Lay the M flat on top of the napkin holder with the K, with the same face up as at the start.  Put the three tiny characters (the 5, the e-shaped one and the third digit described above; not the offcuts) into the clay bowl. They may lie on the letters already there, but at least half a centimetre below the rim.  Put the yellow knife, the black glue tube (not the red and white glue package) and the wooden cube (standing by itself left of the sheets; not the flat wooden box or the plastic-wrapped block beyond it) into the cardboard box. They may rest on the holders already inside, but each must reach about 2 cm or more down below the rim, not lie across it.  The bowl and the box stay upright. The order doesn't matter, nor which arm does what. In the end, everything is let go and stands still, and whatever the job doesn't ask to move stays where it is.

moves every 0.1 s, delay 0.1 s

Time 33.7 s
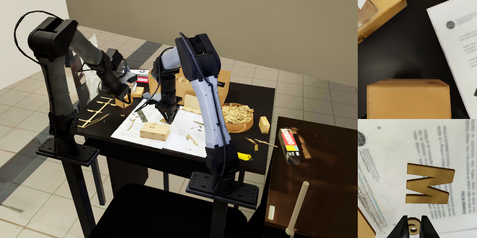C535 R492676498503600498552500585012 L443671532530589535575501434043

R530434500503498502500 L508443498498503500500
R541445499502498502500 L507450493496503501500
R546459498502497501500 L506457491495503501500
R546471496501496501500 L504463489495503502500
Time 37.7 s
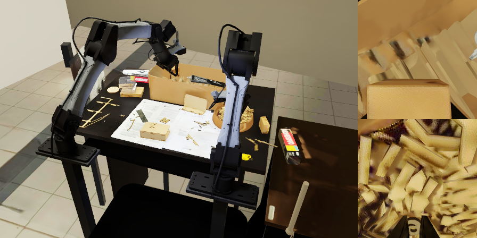C535 R558672496502600499547500588012 L494653562535589529564500423043

R500498501 L500513499
R500498501 L500513499
R500497501 L499513499498498502500
R500497501 L499513499498498502500
R500498501 L499512499
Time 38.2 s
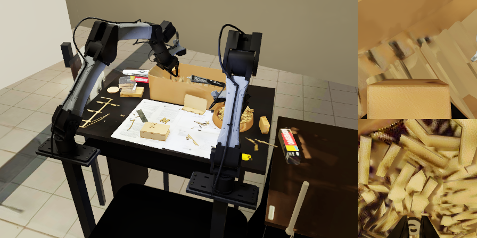C535 R558672496502600499547500588012 L494654562535589529564500423043

R500498501 L500510498
R500497501 L500509498
R500497501 L500508498
R500497501 L499507499
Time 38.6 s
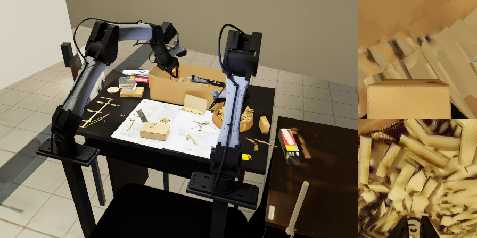C535 R558672496502600499547500588012 L494655562534590529564501423043

R500497501 L499507499
R500498501 L499507499
R500498501 L499507499
R500498501 L499507499
R499498501 L499507499
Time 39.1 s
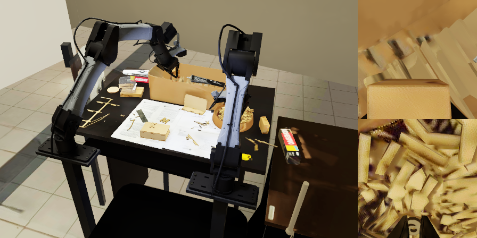C535 R559672496502600499546500589012 L494655562534590529564501423043

R499498501 L499507499
R499498501 L499505499
R499498501 L500504499
R499498501 L500503499
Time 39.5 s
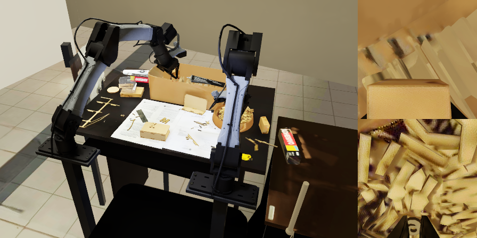C535 R559672496502600499546500589012 L494656562533590529565500424043

R500498501 L500503499
R500498501 L500502499
R500498500 L499502499
R500498500 L499502499
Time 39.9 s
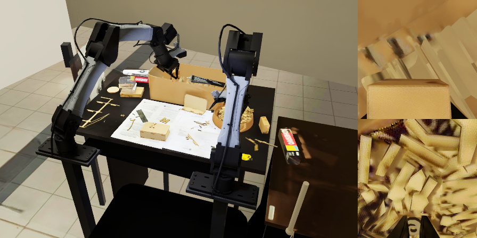C535 R558672496501600499546500589012 L494657562533590528565500424043

R500498500 L499502499
R500498500 L499502499
R500498500 L499502499
R500498500 L499502499
R500498500
R500498501
R500497501
R500497501
R500497501
R500497501501500499514 L500500500500500499532
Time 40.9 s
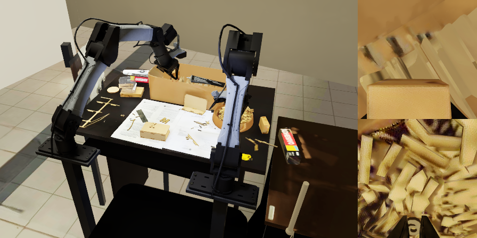C535 R558672496501600499546500589012 L494657562533590528565500424043

R500497501501500500513 L500499500500500499532
R500497501501500500508 L500499500500500500519
R501497501 L500497500
R501497501 L500497500
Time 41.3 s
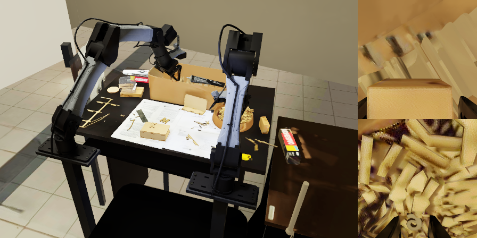C535 R558672496501600499546500589024 L494658562533590528565500424074

R501497501 L500496500
R500497501 L500497500
R500497501 L500497500
R500497501 L500497500
R500497501 L500497500
R500497501 L500496500
R500498501 L500496500
L500496500
L500497500
L500497500
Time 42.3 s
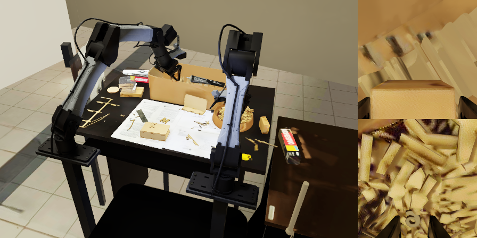C535 R559671496501600500546500589024 L494658562533590528565500424074

L500497500
L500497500
L500497500
L500497500
R500487500501500502500 L500484500499499500500
R500475500502500503500 L500471500498498500500
R499458495503500507500 L500454497497497500500
R498444491505499509500 L497451491494495502500
R496450478505499511500 L491467473490495505496
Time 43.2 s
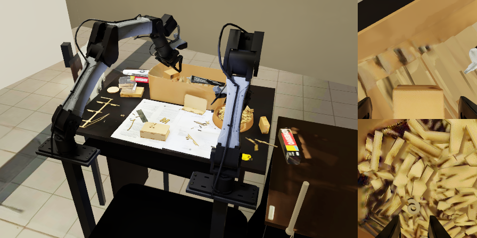C535 R559665496498600503547498588024 L496644564535588532566500425074

R493462465503498512500 L487484458487495507500
R490477458501497512500 L483499449485495509500
R488491453499497512508 L484495447489495506494
R488498453500497511508 L486483450495494502495
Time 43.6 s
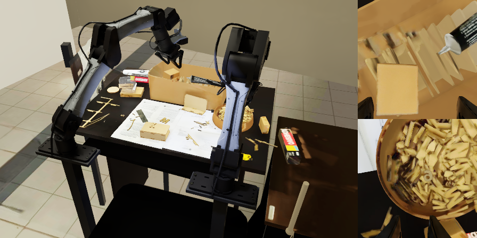C535 R559652487489599511547496588025 L495641554530593523569496428070

R489501454501497510500 L487477451498494499500
R491500468501497508500 L495475470502495497500
R491499469502497508500 L498481473502495496495
R492500467502497508500 L496489471501495498495
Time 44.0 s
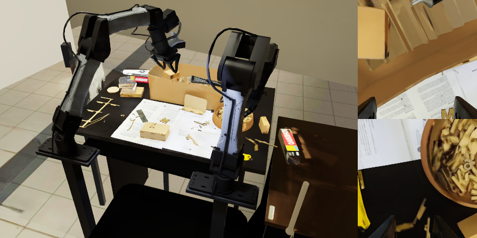C535 R558651474482598512547498588031 L491638539526595518571494430066

R490501458502497509500 L492495461499494500495
R492499468501497508500 L495490469500495499500
R491501471501496508507 L496485470501495497494
R491504470501496509507 L494486469500494497495
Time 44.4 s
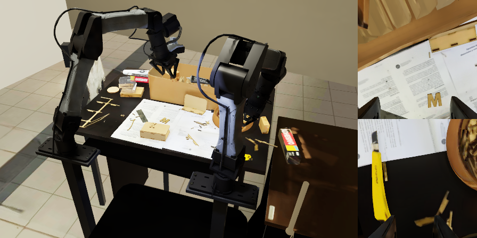C535 R557651463477596516547497588033 L490638527524596516574493433059

R489507463501496510500 L490490461499494499500
R490504471501497508500 L493490469500496499500
R490510480501496507500 L494494468500495499495
R490517486500496506500 L492498468499494499495
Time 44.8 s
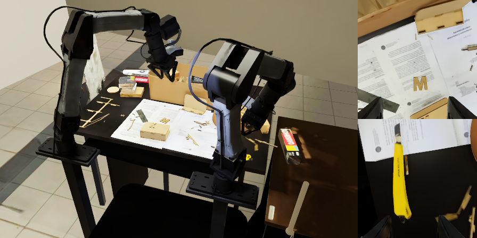C535 R557653454471594518547497588038 L489637516524596515576491435054

R492520487499497505500 L490501468498494500500
R496523493500498503500 L493509474497495502500
R499525499 L495517483497496505500
R500519502 L495528491496497508500
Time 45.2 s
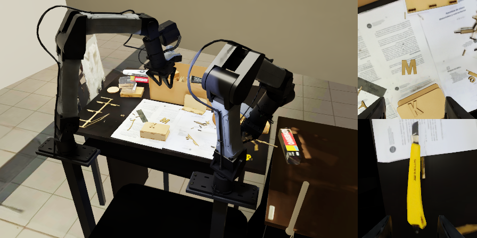C535 R554659450467593517544499590038 L487639506521597512578491438051

R501512502 L495536496495498510500
R502505503 L495544499495498511500
R500503501 L494547499494498512500
R498503500498501503500 L494534499496499509500
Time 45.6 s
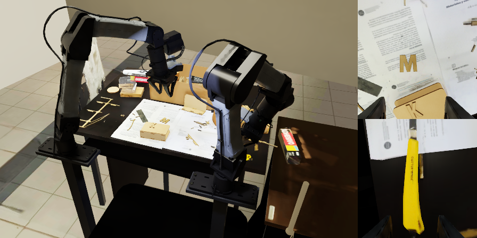C535 R555663450469593518543497590038 L487649504513599508580494440051

R497503499498501503500 L495528500497499507500
R497503499498501503500 L495524500497500507500
R497502499498501503500 L494526499497500507500
R496502498498501504500 L494525499497500508500
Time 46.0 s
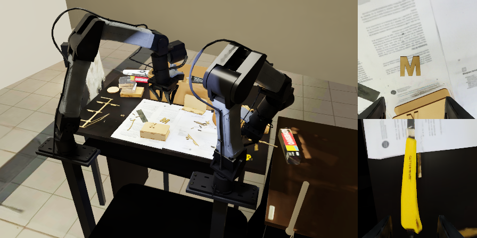C535 R555663451469593519543496590038 L487655504509599505580496440051

R496502498498501504500 L494521499497500506500
R496502498498501504500 L494517499498500506500
R496503498497501504500 L494515499498500505500
R496503498497501504500 L494515499498500505500
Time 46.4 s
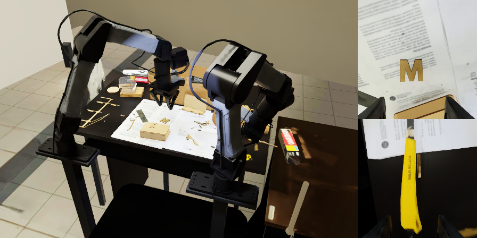C535 R555663451469593519543496590038 L487661504504600502580498440051

R497502498498501503500 L494515499498500506500
R497501498498501503500 L494516498498500506500
R497501498498501502500 L494514498498500505500
R497501498498500502500 L494509499499500504500
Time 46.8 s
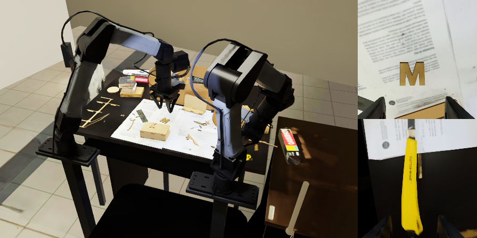C535 R555663451468593518543497590038 L487665504501600501580499440051

R497501498498500502500 L495505499499500503500
R497501498498501502500 L494505499499500504500
R497501498498501502500 L494505499499500504500
R497501498498501502500 L494505499499500504500
R497501498498501502500 L494504499499500503500
R497501498498501502500 L494504499499500503500
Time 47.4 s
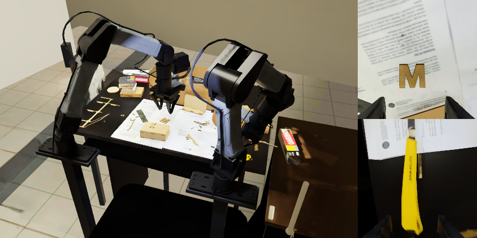C535 R555663451468593518543497590038 L487666504501600500580499440051

R498501498498501502500 L495503499499500503500
R498501498 L495503499499500503500
R498501498 L495503499
R498501498 L495503499
R498501498 L496503499
R498500498 L496502499
R498500499 L496502499
L496502499
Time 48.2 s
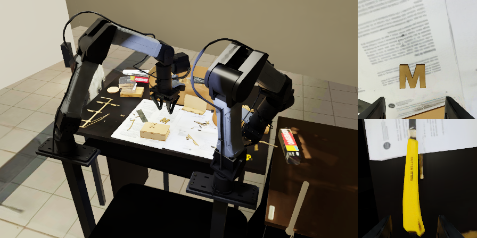C535 R555663450467593517544499590038 L487666504501600500580500440051

L496502499
L496502499
L496502499
L497501499
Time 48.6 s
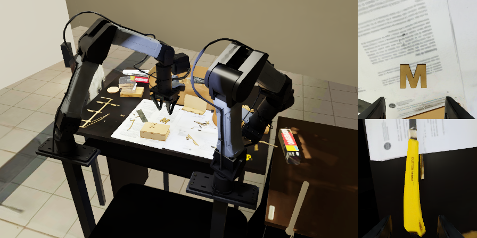C535 R554663450467593517544499590038 L486666504500600500580500440051

L498500500
hold
hold
R496510501 L499510499
R491520503 L498521499
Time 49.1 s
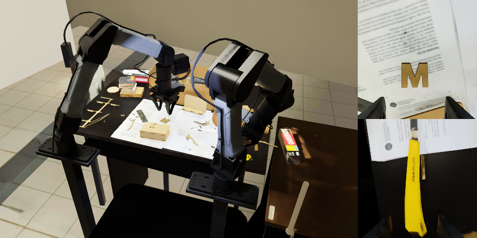C535 R554664450467593517544500590038 L486667504499600500580501440051

R490526504 L498528498
R494527507 L497531498
R502522510504500497500 L500527499
R505520511505500496500 L502523501
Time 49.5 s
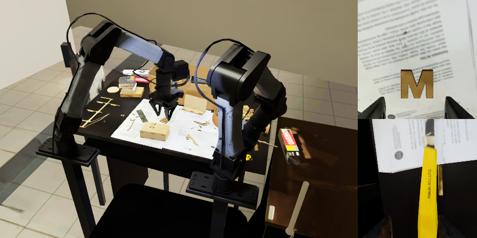C535 R549671448463592513544504590038 L485674503497600499580502440051

R507516511505500496500 L502521501
R506514509504500496500 L501521500
R505511507503499497500 L500516499
R504511505502499497500 L499515499
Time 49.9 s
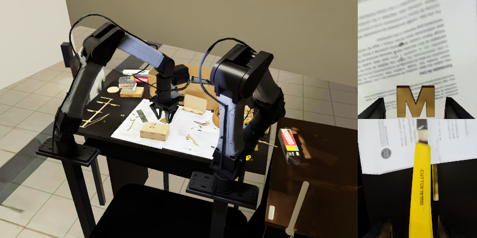C535 R550676450464592516545502589038 L485677503498600499580501440051

R504510505502499497500 L499515499
R504508505502499497500 L499515499
R504506504502499497500 L499515499
R504506504502499497495 L499515499501501499495
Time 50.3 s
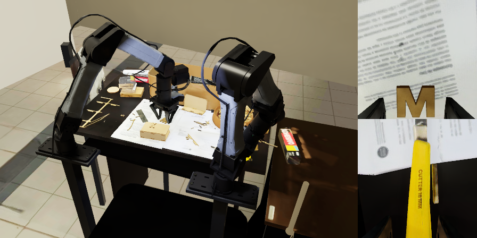C535 R550677450464592516545502589038 L485677503498600499580501440051

R504506504502499497495 L499515499501501499495
R504506504502499497491 L499515499500501500491
R503505502501499497491 L498515499500500500491
R502505501500499498491 L498515498500500500491
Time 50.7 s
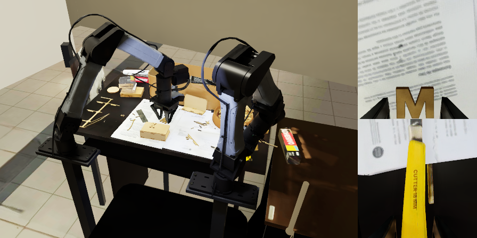C535 R550677451465592518545500589029 L486677504499600500580501440042

R502505499500499498491 L498515498499501500491
R502505499499499498491 L497515497499500501491
R502505499499498498491 L497515497499501501491
R502505499499498498495 L497515497499500501491
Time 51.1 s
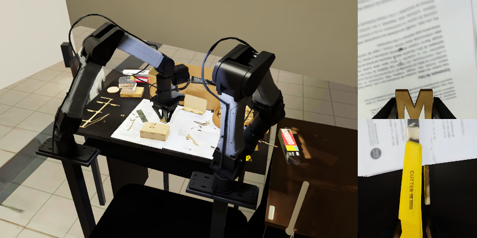C535 R550677451465592518545500589021 L486677504499600501580501440030

R503505499499498497495 L496515497499500501491
R503505499499499497495 L496515497499500501495
R502505499499499498506 L496515496499501501495
R503504499 L496512496499501501495
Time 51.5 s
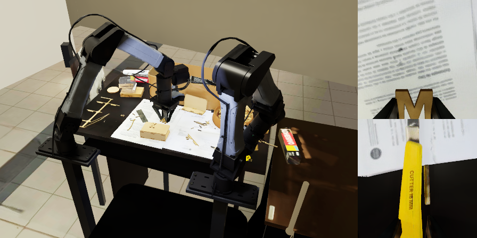C535 R550677451465592518545500589021 L486677504499600501580501440029

R503503499499498497500 L496509497499500501506
R502501499499498497500 L496506496
R502500499 L496503497
R502499499 L496501496
R503499499 L497501496
R503499499 L497501497
R503499499 L497501497
R503499499 L497501497
R503499499 L497501497
R503499499 L497501497
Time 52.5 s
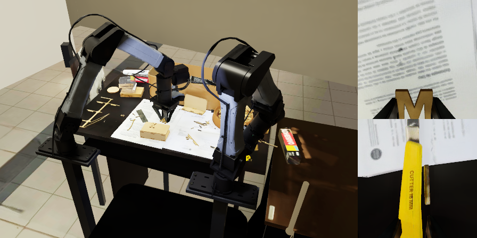C535 R550677451465592518545500589021 L486677504499600501580501440029

R503499499 L497501497
R503499499 L497501497
R502499499 L497501497
R502500499 L497501497
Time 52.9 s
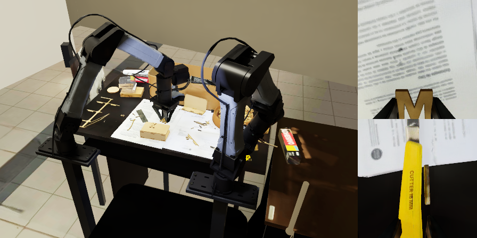C535 R550677451465592518544499590021 L486677504499600501580501440029

R503500499 L497502497
R502499499 L498501498
R502500500 L498501497
R502500500 L498501497
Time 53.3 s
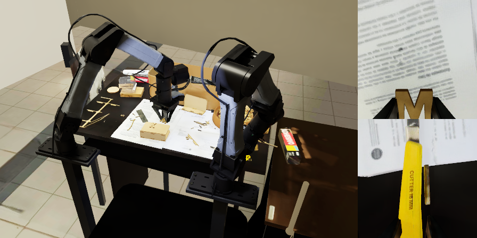C535 R550677451465592517544499590021 L486677504500600501580501440029

R502488500 L498491498
R502477500 L497481497
R501463503 L497468496
R498454508502500501500 L502456497
R494447512502500502500 L507443493501500497500
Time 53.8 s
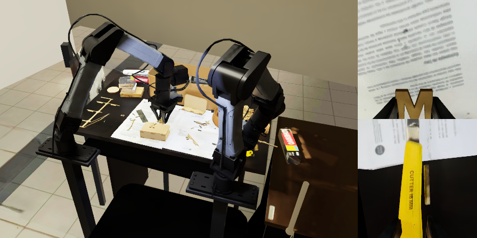C535 R552671452469594517543498590021 L483676502495600498580503440029

R490443513502500503500 L508435488502499495500
R487445513501500504500 L504448474502499496500
R487448513501500505500 L501463464501498497500
R487457510500501506500 L499477464501498498500
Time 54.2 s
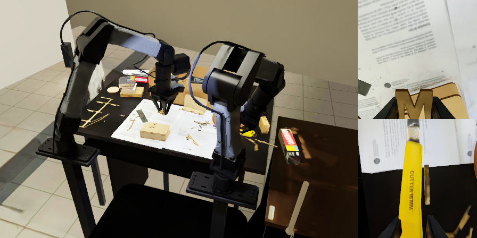C535 R552654458472594519540493592021 L485662497497600500579502439029

R486462515501501505500 L498491470500497498500
R485465522501501505500 L499499478501497498500
R485469525502500505500 L502501485501496496500
R486477533502501505500 L508502490502497494500
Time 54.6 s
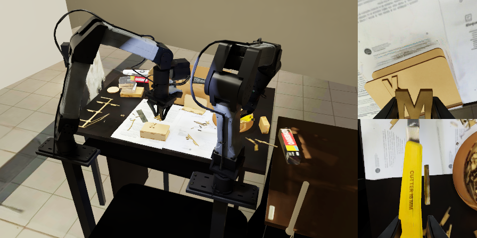C535 R549642463471594519537493593021 L482662485493600498579505439029

R485484538502502505500 L511502495502498493500
R484487545503502505500 L512503497502498492500
R489490536504503504500 L513499500502498493500
R491492540505503503500 L513500501502499493500
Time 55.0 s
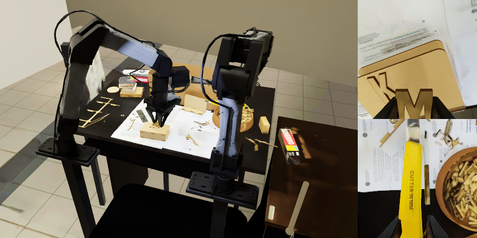C535 R545638472470594517535494594021 L481667482492600498580505440029

R490494544506502503500 L514501501502499493500
R488494553507501503500 L511506501502499494500
R491496544507501503500 L510504501502499494500
R492495544507502502500 L511499502501499494500
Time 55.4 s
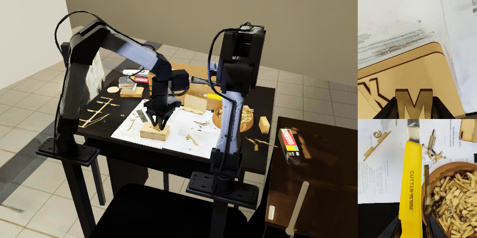C535 R541638483470594517534494594021 L481670481494600499580504441029

R490494547507501502500 L511497503501499495500
R488494555507500502500 L511496503501500495500
R491496545507501502500 L511497503501500495500
R492497544506502502500 L511496503501500495500
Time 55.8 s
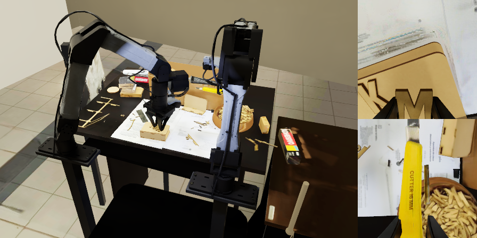C535 R538638495469593519532491594021 L481670481494600499580504441029

R492495545506501501500 L511497503501500495500
R489494554507500501500 L511497503501500495500
R491496543506500501500 L511496503501500495500
R491498541505501502500 L511497503501500495500
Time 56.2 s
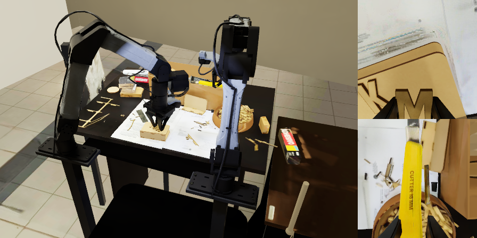C535 R536637505470593521532489594021 L481670481494600499580504441029

R492497543505501502500 L511496503501500495500
R489496552506500502500 L511496503501500495500
R490499540504500502500 L511496503501500495500
R490501537503500502500 L511497503501500495500
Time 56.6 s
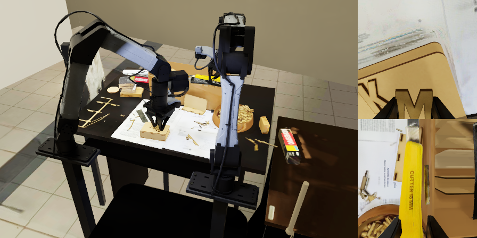C535 R532637519470592524530485594021 L481670481494600499580504441029

R490501538502500502500 L511497503501500495500
R489500545504500501500 L510497503501500495500
R489509542503499501500 L510497503501500495500
R489518533 L510497503501500495500
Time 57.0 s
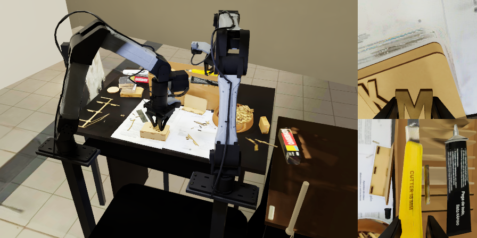C535 R529637532471592527529482594021 L481670481494600499580504441029

R493526524 L510496503501500495500
R496530519 L510496503501500495500
R498521514502501503500 L510497503501500496500
R498521515504501503500 L506496501
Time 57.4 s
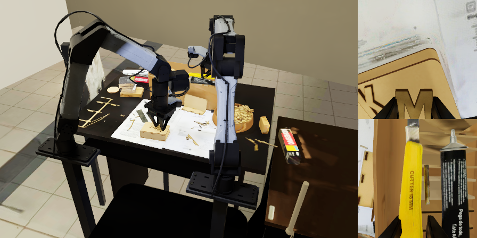C535 R527644536471593523528485595021 L483670481497600500581503441029

R497521516504501503500 L503496500
R497520516505501503500 L503496500
R497514516505501502500 L502496500
R497513515505500502500 L502496500
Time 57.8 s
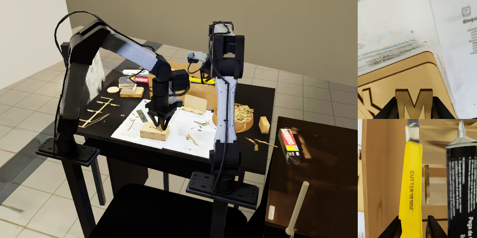C535 R527650537471593523529486595021 L483670482498600500581502441029

R497511515505500502500 L502496500
R497513514504500503500 L502496500
R497514512503500503500 L502496500
R497515512503500503500 L502496500
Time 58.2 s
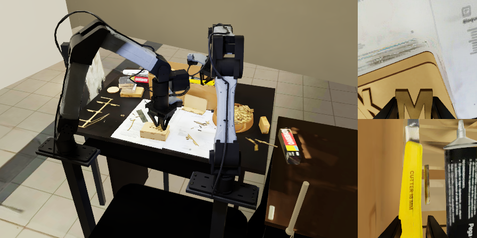C535 R527652538471593524529484594021 L483670482498600500581502441029

R497516511503500503500 L502496500
R497514511503500503500 L502496500
R497510511503500503500 L502496500
R497507511503500503500 L502497500
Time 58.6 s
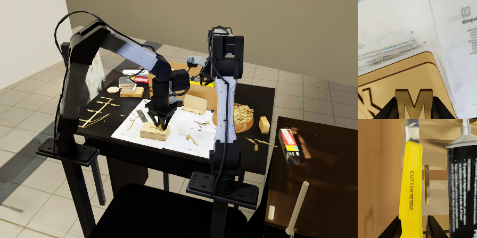C535 R527655539471593524529484594021 L483670482498600500581502441029

R497506510503500503500 L501498500
R497506510503500503500
R497506510503500503500
R497506509502500503500
